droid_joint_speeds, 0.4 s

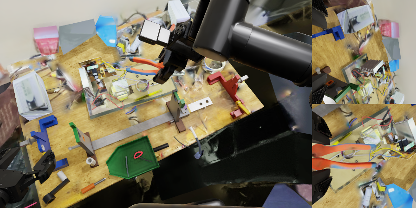R joints -83 -33 78 -92 -55 68 19, 564 -71 174, 30 32 -90, 89 -44 14, 48. L joints 21 14 30 -154 1 73 -44, 374 327 187, 78 -22 -59, -28 -96 0, 82. Camera 157 24 823, 40 -9 -91, -21 -98 0

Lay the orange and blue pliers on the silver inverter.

[-0.22, -0.09, 0.38, -0.18, 0.40, -0.47, 0.54, 0.98, -0.02, 0.26, -0.27, 0.03, 0.03, -0.24, -0.04, 0.00]
